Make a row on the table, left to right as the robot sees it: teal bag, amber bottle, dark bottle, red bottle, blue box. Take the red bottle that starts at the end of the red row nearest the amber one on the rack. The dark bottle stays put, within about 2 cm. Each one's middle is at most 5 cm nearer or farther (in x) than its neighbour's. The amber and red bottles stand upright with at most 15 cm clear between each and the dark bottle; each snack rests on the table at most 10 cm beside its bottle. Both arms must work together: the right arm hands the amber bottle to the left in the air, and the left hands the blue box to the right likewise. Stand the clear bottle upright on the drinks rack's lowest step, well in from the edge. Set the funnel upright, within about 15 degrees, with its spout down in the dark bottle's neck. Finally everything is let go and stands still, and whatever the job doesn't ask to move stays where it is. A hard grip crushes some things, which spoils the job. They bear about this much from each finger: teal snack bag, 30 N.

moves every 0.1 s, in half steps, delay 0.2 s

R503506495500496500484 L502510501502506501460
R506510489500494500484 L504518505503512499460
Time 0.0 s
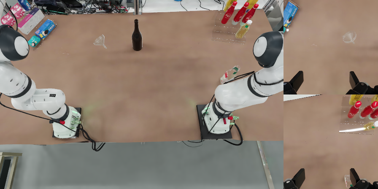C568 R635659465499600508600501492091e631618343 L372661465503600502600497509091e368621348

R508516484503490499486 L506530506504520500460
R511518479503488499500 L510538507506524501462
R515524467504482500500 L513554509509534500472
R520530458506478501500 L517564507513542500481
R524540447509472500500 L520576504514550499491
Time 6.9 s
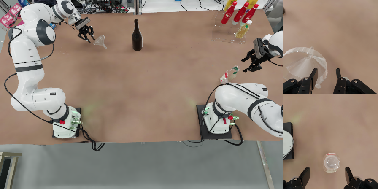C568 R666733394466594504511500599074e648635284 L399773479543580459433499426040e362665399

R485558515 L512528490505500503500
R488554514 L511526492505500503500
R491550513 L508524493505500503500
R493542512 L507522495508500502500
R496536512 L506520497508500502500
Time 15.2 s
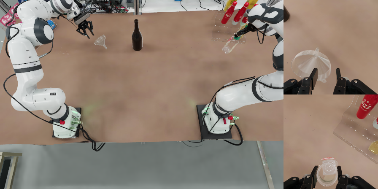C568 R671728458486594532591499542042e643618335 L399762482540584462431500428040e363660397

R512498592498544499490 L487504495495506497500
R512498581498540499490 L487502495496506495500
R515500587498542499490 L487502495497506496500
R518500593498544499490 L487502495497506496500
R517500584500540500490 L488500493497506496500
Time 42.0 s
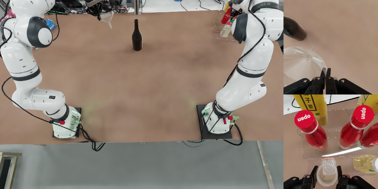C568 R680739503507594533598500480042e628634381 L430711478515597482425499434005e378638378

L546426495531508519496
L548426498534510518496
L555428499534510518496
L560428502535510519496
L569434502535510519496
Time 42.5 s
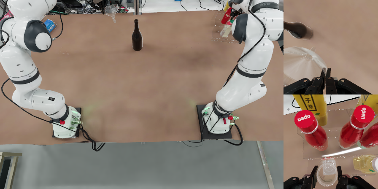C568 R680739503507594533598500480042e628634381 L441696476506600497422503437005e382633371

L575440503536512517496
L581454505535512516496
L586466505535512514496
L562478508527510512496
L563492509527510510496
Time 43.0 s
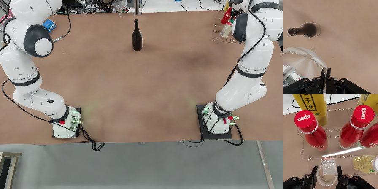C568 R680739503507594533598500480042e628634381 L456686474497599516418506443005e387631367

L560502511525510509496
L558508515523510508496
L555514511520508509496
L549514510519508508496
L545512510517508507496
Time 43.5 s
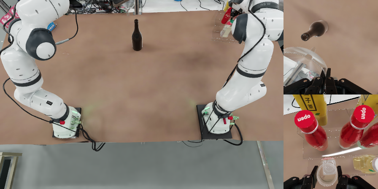C568 R680739503507594533598500480042e628634381 L467685473494596527416509447005e392632365

L537508511515508506496
L532506512515508506496
L527504512513508505496
L526502511513506505496
L526502511513506505496
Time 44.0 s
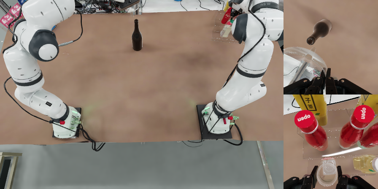C568 R680739503507594533598500480042e628634381 L473687472492594532415510449005e394633365

L528502510513506505496
L526502511512506504496
L520502513510506503496
L515500515508506502496
L512500515508506502496
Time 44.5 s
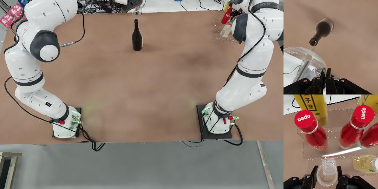C568 R680739503507594533598500480042e628634381 L476687472491593534414510450005e396633365

L510498515508506502496
L510498515508506502496
L510500512506506501496
L505502507504504502496
L503502504
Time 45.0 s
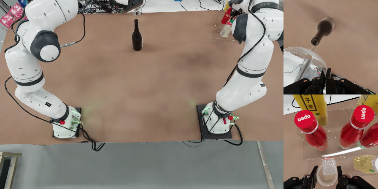C568 R680739503507594533598500480042e628634381 L477687473491593537414511451005e396634365

hold
hold
L497498501
L497498501
hold
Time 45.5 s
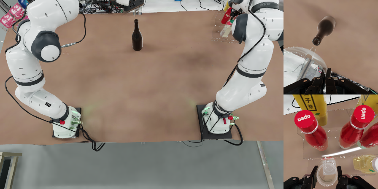C568 R680739503507594533598500480042e628634381 L477688474491592538413511452005e396634365

hold
hold
hold
hold
L502506496
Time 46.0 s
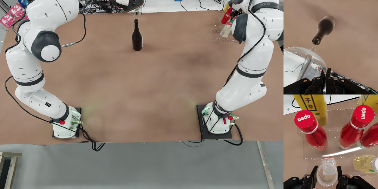C568 R680739503507594533598500480042e628634381 L477687474491592538413511452005e397634366

L504512497
L506520497
L506524497
L505528498
L504526497
L501526498
L499526497
L497520496
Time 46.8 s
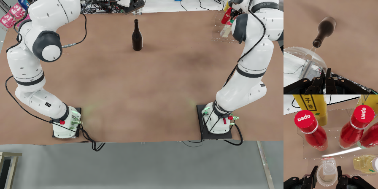C568 R680739503507594533598500480042e628634381 L479690474491592537412511453005e397635366

L497516496
L495510497
L495508497
L495508497
L496508495
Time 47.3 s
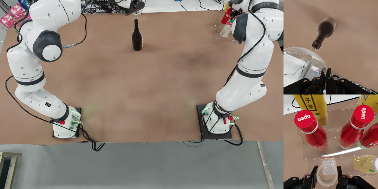C568 R680739503507594533598500480042e628634381 L479692474491592537412510454005e397635366

L496506495
L496502495
L495498497
L495496497
L496496495
L496496498
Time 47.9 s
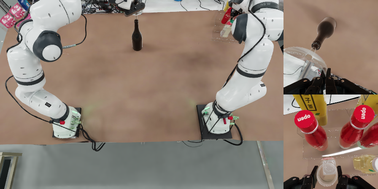C568 R680739503507594533598500480042e628634381 L479694474491592538413511452005e397635366

L496498498
hold
hold
hold
hold
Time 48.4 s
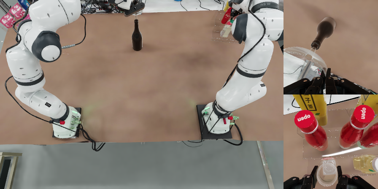C568 R680739503507594533598500480042e628634381 L478693473491592538413511452005e397634366

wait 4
L504502497
L503506495
L503506495
L502504496
hold
hold
hold
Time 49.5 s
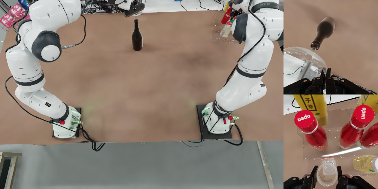C568 R680739503507594533598500480042e628634381 L479694473491592538413511452005e397634366

L501502498
L503506499
L501510498
L501512498
L500514500
L500514500
L499520502
L499524502
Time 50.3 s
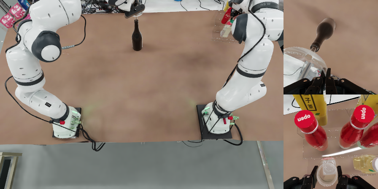C568 R680739503507594533598500480042e628634381 L479696473491592537413511452005e396634366

L499528502
L499530502
L499524502
L499522502
L499522502
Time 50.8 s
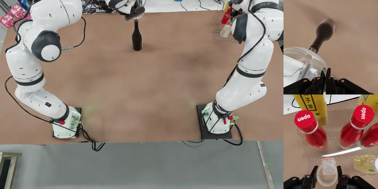C568 R680739503507594533598500480042e628634381 L479700473491592538413511452005e396634366

L499522502
L499518502
L500520500
L500520500
L500520500
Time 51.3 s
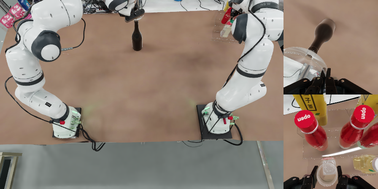C568 R680739503507594533598500480042e628634381 L479703473491592538413511452005e396634366

L500516500
L500512500
L500508500
L500508500
L500506500
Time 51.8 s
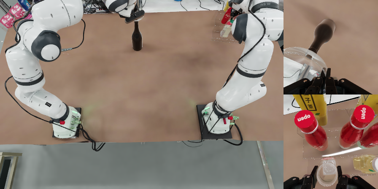C568 R680739503507594533598500480042e628634381 L479705473491592538413511452005e396634366

L499506502
L501504503
hold
hold
hold
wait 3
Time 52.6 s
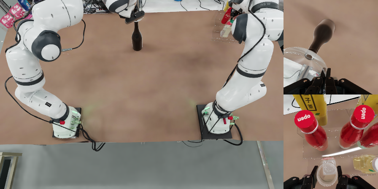C568 R680739503507594533598500480042e628634381 L479706473491592538413511452005e396634366

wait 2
R500500500500500500528 L502498501500500500536
R500500500500500500529 L502498501500500500536
R500500500500500500528 L502498501500500500534
R500500500500500500522 L502496501502500501525
R499502497500500500512 L502496501502500501515
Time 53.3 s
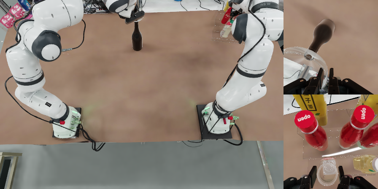C568 R680739503507594533598500480058e628634381 L479706473491592538413511452025e396634366

L500498500499500502506
hold
hold
hold
hold
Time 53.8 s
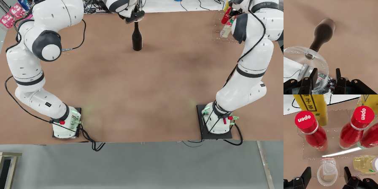C568 R680739503507594533598500480070e628634381 L479705473491592538413511452040e396635366

hold
hold
hold
R499500497 L502490496501498498500
R499498497 L502482492501496498500
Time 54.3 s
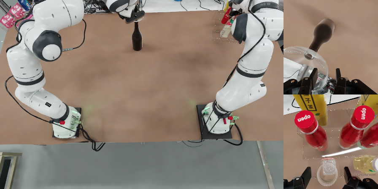C568 R680739503507594533598500480070e628634381 L479705473490592538413510452040e397635366

R499496497 L503458481500490496500
R499494497 L502438471498482495500
R498492495 L472436467499476493500
R498488495 L443444467498472490500
R499488493 L424458469499470488500
R497484492503498499500 L404478472498472490500
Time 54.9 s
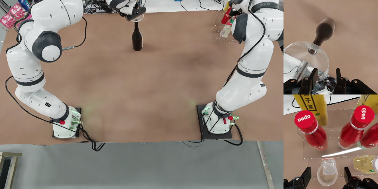C568 R680739503507594533598500480070e628634381 L478697471489592537418513444040e396633364

R497482492 L391494472498472490500
R496480491 L384504471498474490500
R497480489 L410506473498480490500
R496480486 L414510475502480488500
R496478486 L413514477504480488500
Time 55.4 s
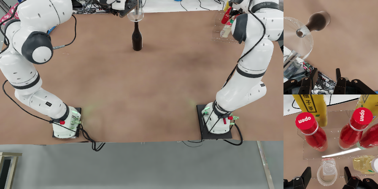C568 R680738503507594533598500480070e628634381 L461693470485593534429514431040e389628358

R497476485 L405518479505478487500
R496480486 L421516479504482488500
R495478484 L420520480505480487500
R493478483502500501500 L417522481505480487500
R493474483 L408528481505476487500
